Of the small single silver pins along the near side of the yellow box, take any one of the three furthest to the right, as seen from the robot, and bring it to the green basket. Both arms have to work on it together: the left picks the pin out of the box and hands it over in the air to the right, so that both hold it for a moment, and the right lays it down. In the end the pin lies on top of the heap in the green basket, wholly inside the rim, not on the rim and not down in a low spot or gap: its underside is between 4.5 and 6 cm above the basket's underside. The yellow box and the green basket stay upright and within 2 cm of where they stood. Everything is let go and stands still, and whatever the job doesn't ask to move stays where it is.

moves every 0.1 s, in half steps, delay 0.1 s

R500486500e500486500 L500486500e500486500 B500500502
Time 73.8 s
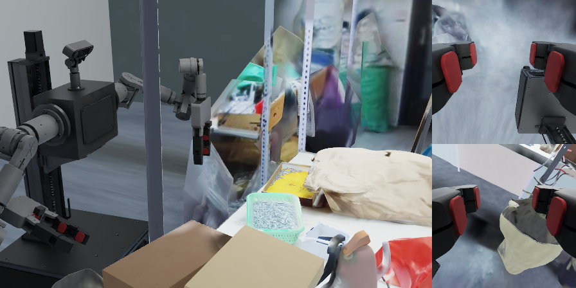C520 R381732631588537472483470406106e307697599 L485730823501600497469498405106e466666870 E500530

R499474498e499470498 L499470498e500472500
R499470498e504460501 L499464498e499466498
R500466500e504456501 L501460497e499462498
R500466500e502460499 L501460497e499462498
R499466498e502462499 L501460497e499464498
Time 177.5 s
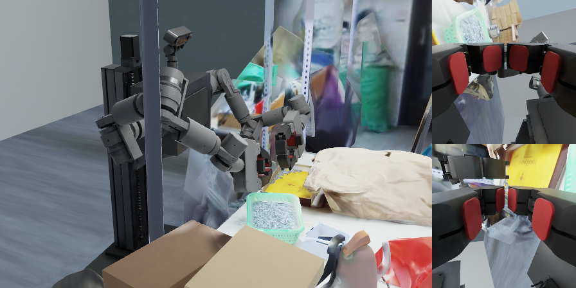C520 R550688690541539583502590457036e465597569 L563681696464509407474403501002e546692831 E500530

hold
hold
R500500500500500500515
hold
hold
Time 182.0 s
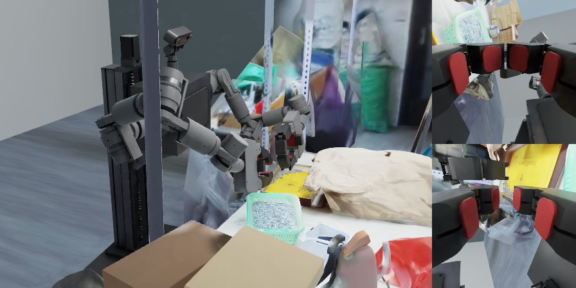C520 R550688690541539583502590457036e465597568 L563681696464509407475403501002e546692831 E500530

hold
R500500500500500500515
hold
hold
R500500500500500500515
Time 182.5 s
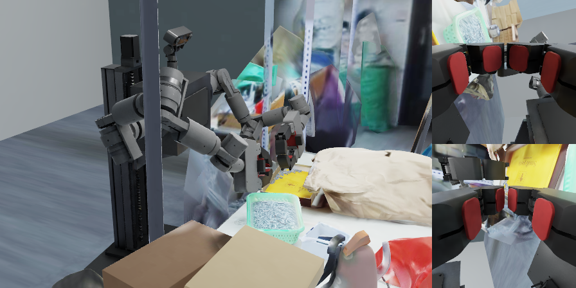C520 R550688690541539583502590457035e465597568 L563681696464509407475403501002e546692831 E500530

hold
hold
R500500500500500500516
hold
hold
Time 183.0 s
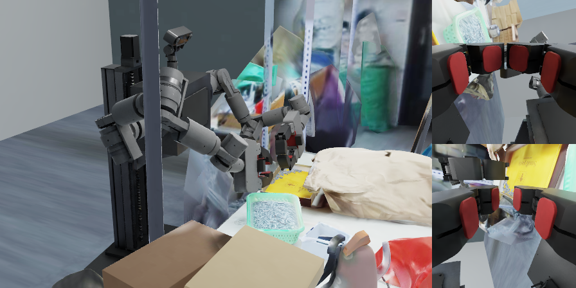C520 R550688690541539583502590457010e465597568 L563681696464509407475403501002e546692831 E500530

R500500500500500500521
hold
hold
R500500500500500500520
hold
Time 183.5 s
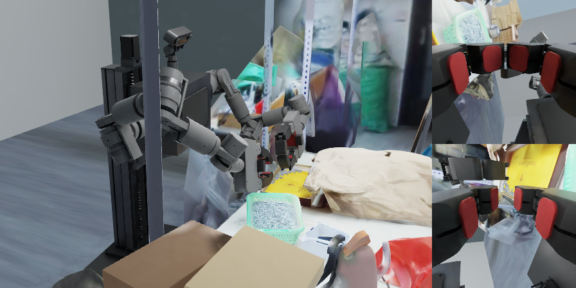C520 R550688690541539583502590457034e465597568 L563681696464509407475403501002e546692831 E500530

hold
R500500500500500500521
hold
hold
R500500500500500500521
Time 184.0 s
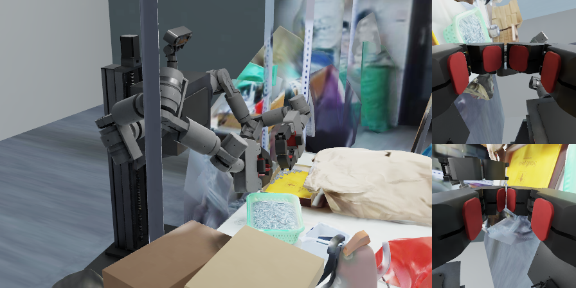C520 R550688690541539583502590457037e465597568 L563681696464509407475403501002e546692831 E500530

hold
hold
R500498500500500500519
hold
hold
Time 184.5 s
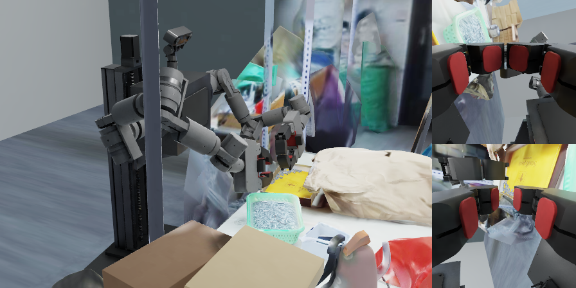C520 R550688690541539583502590457010e465597568 L563681696464509407475403501002e546692831 E500530

R500500500500500500515
hold
hold
R500500500500500500519
hold
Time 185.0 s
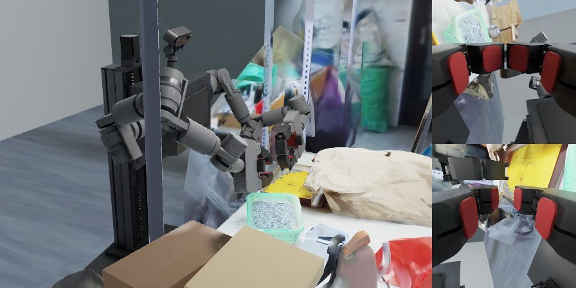C520 R550688690541539583502590457034e465597568 L563681696464509407475403501002e546692831 E500530

hold
R500500500500500500522
hold
hold
R500500500500500500519
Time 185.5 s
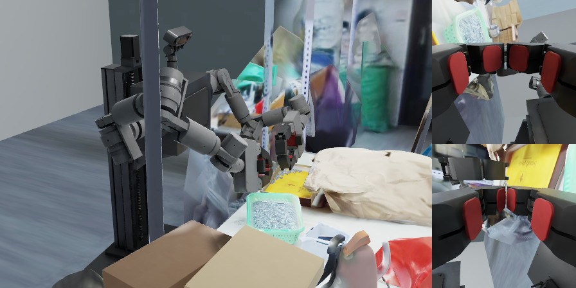C520 R550688690541539583502590457037e465597568 L563681696464509407475403501002e546692831 E500530

hold
hold
R500500500500500500522
hold
hold
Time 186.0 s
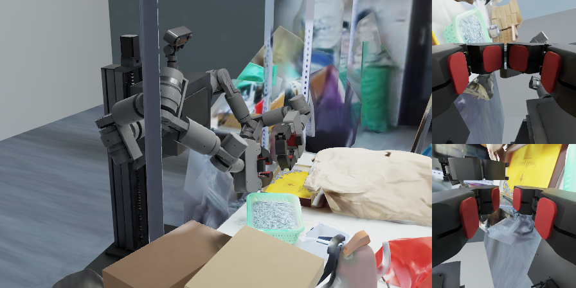C520 R550688690541538583502590457010e465597568 L563681696464509407475403501002e546692831 E500530

R500500500500500500525
hold
hold
R500498500500500500524
hold
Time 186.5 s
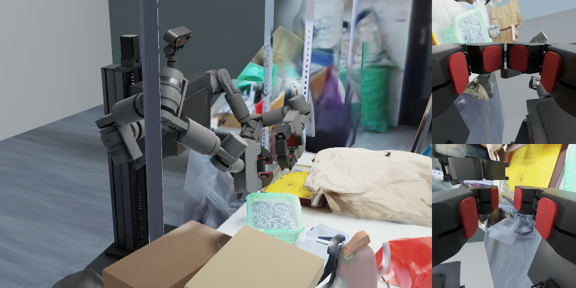C520 R550688690541539583502590457034e465597568 L563681696464509407475403501002e546692831 E500530

hold
R500500500500500500520
hold
hold
R500500500500500500517
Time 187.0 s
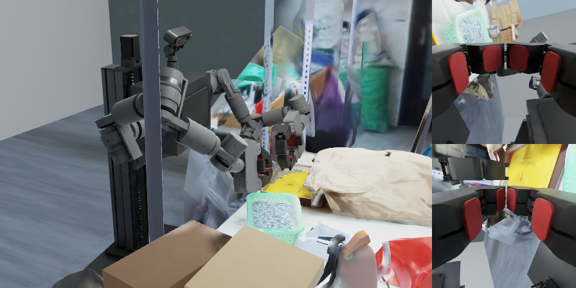C520 R550688690541539583502590457037e465597568 L563681696464509407475403501002e546692831 E500530

hold
hold
R500500500500500500521
hold
hold
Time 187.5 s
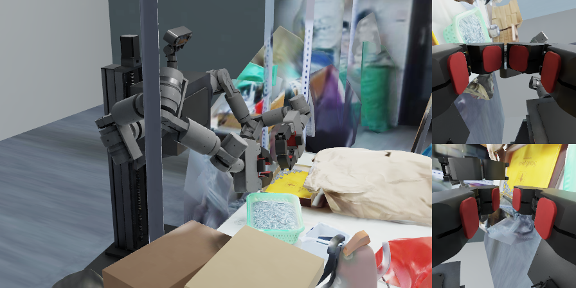C520 R550688690541539583502590457009e465597568 L563681696464509407475403501002e546692831 E500530

R500500500500500500526
hold
R500500500500500500508
R500500500500500500517
hold
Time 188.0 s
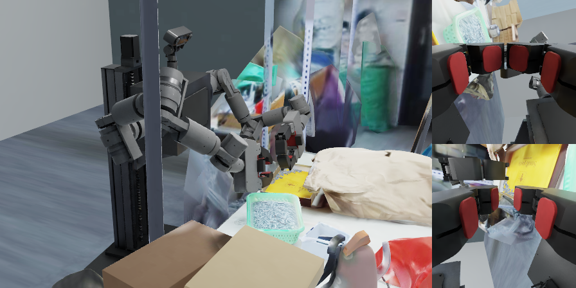C520 R550688690541539583502590457032e465597568 L563681696464509407475403501002e546692831 E500530

hold
R500498500500500500524
hold
R500500500500500500505
R500500500500500500525
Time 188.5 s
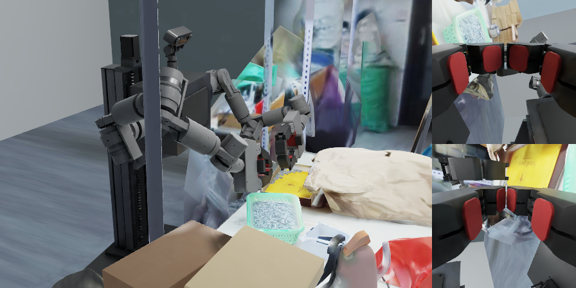C520 R550688690541539583502590457037e465597568 L563681696464509407475403501002e546692831 E500530

hold
R500500500500500500507
R500500500500500500523
hold
hold
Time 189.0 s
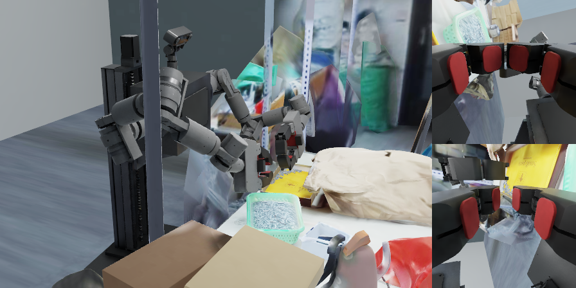C520 R550688690541539583502590457010e465597568 L563681696464509407475403501002e546692831 E500530

R500500500500500500525
hold
R500500500500500500506
R500500500500500500517
hold
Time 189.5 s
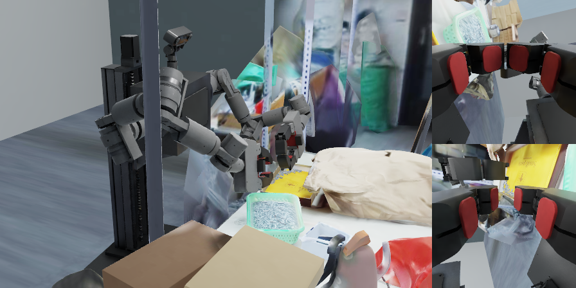C520 R550688690541539583502590457027e465597568 L563681696464509407475403501002e546692831 E500530

R500500500500500500509
R500500500500500500514
hold
R500500500500500500508
R500500500500500500518
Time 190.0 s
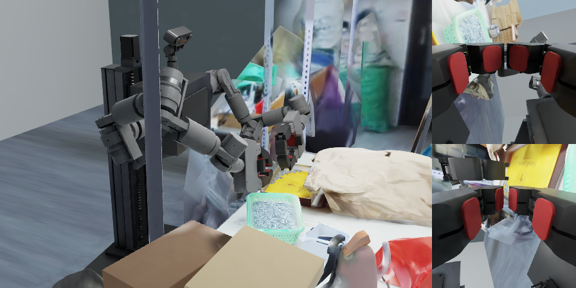C520 R550688690541539583502590457037e465597568 L563681696464509407475403501002e546692831 E500530

hold
R500500500500500500506
R500500500500500500522
hold
R500500500500500500506
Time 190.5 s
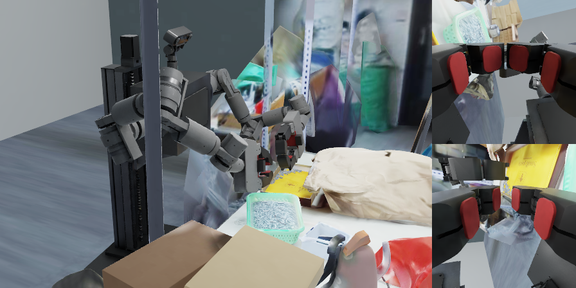C520 R550688690541539583502590457014e465597568 L563681696464509407475403501002e546692831 E500530

R500498500500500500522
hold
hold
R500500500500500500526
hold
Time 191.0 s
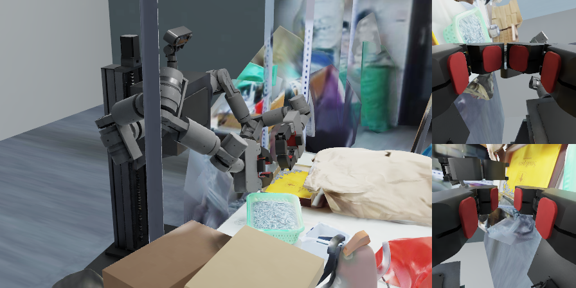C520 R550688689541539583502590457030e465597568 L563681696464509407475403501002e546692831 E500530

R500500500500500500506
R500500500500500500526
hold
R500500500500500500506
R500500500500500500515
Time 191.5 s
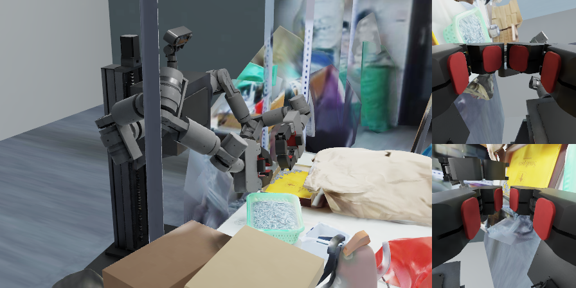C520 R550688689541539583502590457037e465597568 L563681696464509407475403501002e546692831 E500530

hold
R500500500500500500508
R500500500500500500513
hold
R500500500500500500507
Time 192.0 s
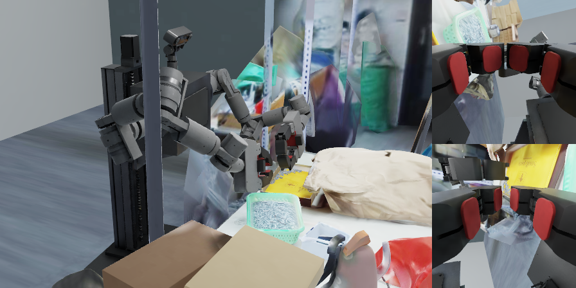C520 R550688689541539583502590457022e465597568 L563681696464509407475403501002e546692831 E500530

R500500500500500500513
hold
R500500500500500500507
R500500500500500500514
hold
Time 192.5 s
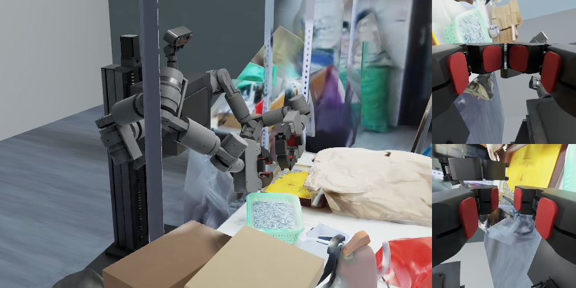C520 R550688689541539583502590457024e465597568 L563681696464509407475403501002e546692831 E500530

R500500500500500500507
R498500501500500500513
hold
R500498500500500500507
R500498500500500500514
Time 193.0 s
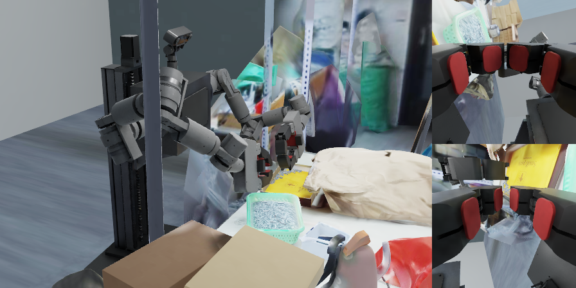C520 R550688690541539583502590457037e465597568 L563681696464509407475403501002e546692831 E500530

hold
R500500500500500500510
R502500499500500500510
hold
R500500500500500500512
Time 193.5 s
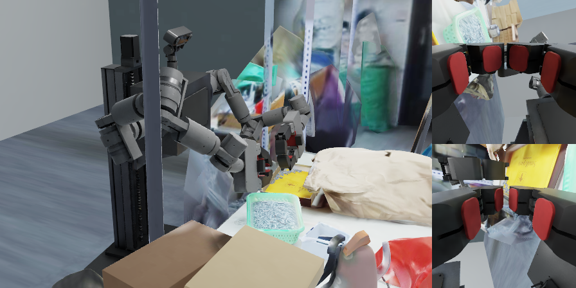C520 R550688690541539583502590457030e465597568 L563681696464509407475403501002e546692831 E500530

R500500500500500500512
hold
R500500500500500500512
R500500500500500500512
hold
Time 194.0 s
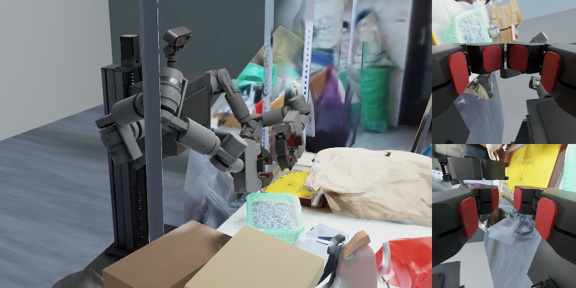C520 R550688689541539583502590457020e465597568 L563681696464509407475403501002e546692831 E500530

R500500500500500500510
R499500503500500500513
R500500500
R500500500500500500508
R500500500500500500513
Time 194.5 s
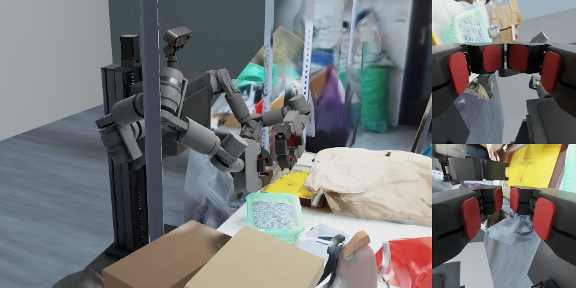C520 R550688690541539583502590457037e465597568 L563681696464509407475403501002e546692831 E500530

hold
R500500500500500500507
R500500500500500500516
hold
R500500500500500500508
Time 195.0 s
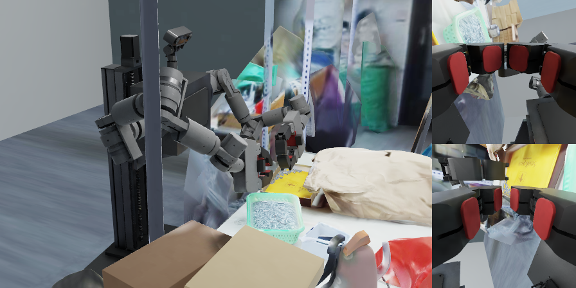C520 R550688689541539583502590457021e465597568 L563681696464509407475403501002e546692831 E500530

R500500500500500500514
hold
R500498500500500500507
R500498500500500500514
hold
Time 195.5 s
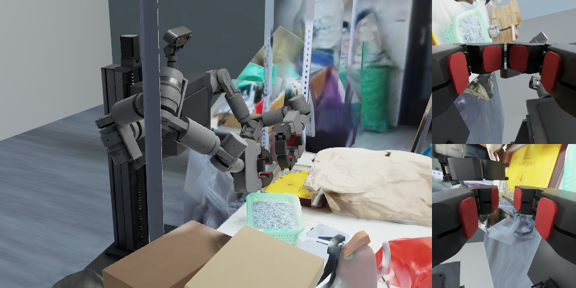C520 R550688689541539583502590457022e465597568 L563681696464509407475403501002e546692831 E500530

R500500500500500500509
R500500500500500500513
hold
R500500500500500500506
R500500500500500500516
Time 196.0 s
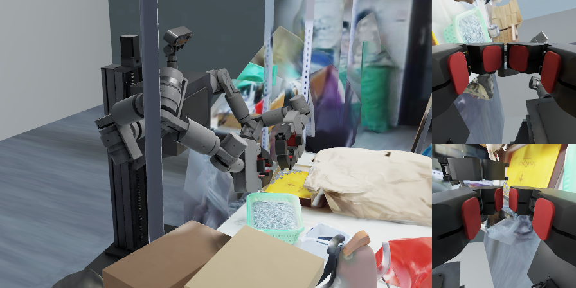C520 R550688689541539583502590457037e465597568 L563681696464509407475403501002e546692831 E500530

hold
R500500500500500500507
R500500500500500500513
hold
R500500500500500500507
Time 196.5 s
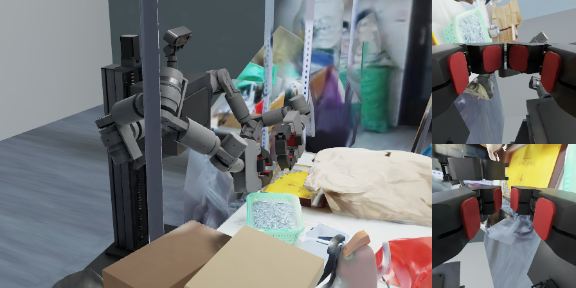C520 R550688690541539583502590457020e465597568 L563681696464509407475403501002e546692831 E500530

R500500500500500500515
hold
R500500500500500500508
R500500500500500500515
hold
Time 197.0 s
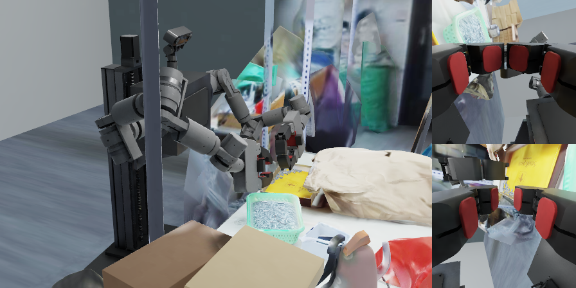C520 R550688690541539583502590457024e465598568 L563681696464509407475403501002e546692831 E500530

R503490507507498497495 L500500500498500501499
R503482514515496494495 L500500500494502502499
R501482514517496493495 L500500500494502502499
R500500500500500500495 L500500500500500500499 B500500500
R500500500500500500495 L500500500500500500499
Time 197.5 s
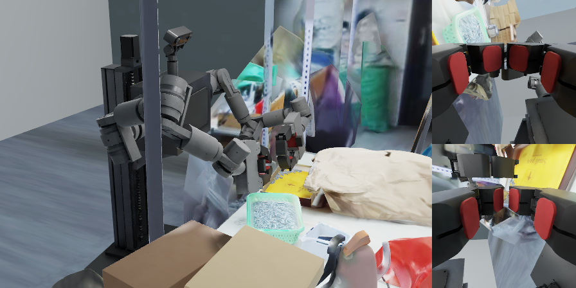C520 R550687693539534585504592461007e467602567 L563681697464506407476403503002e546692831 E500530

R509486501505500496496
R503492501
R503504486
R502506489e497512493
R507506484e494512490
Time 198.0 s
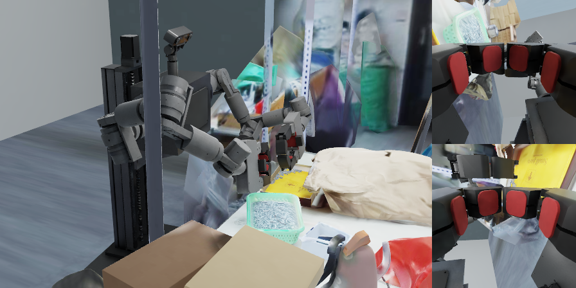C520 R550686694539532586506593463001e468603567 L563681697464506407476403503002e546692831 E500530

R502502495500500500509e499504498
R513504478e490512487
R506502489
R511502483e494508490
R507502491
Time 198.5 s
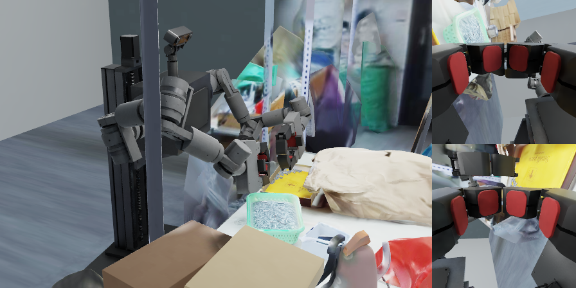C520 R550687694538532586506593463001e468603567 L563681697464506407476403503002e545692831 E500530

R514500486e495508491
R506496493
R512498487e493508492
R504500494
R509500490e493506492
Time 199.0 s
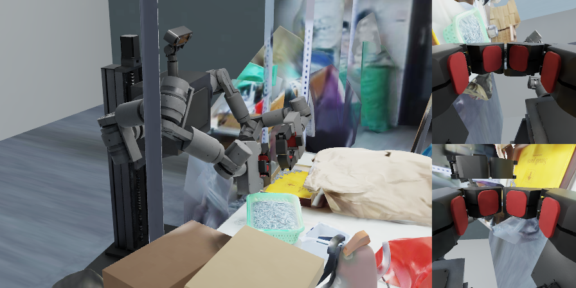C520 R550686693539532586506593463001e468603567 L563681697464506407476403503002e545692831 E500530

R505500496
R509498490e493508492
R502498495
R507496491e493508492
R507498495
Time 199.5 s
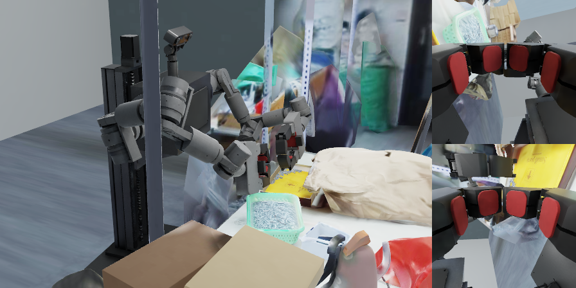C520 R550687693539532586506593463001e468603567 L563681697464506407476403503002e546692831 E500530

R512494491e492508490
R505498496
Re499502498
R505498490e492508490
R505496490
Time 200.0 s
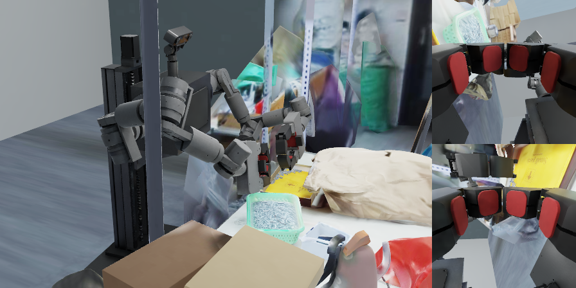C520 R550687694538533586507592462001e468603566 L563681697464506407476403503002e546692831 E500530

R511494483504506500500e492506490
R504498494e499500498
R518494476504508499500e489504489
R509498490
R514496482e491502493
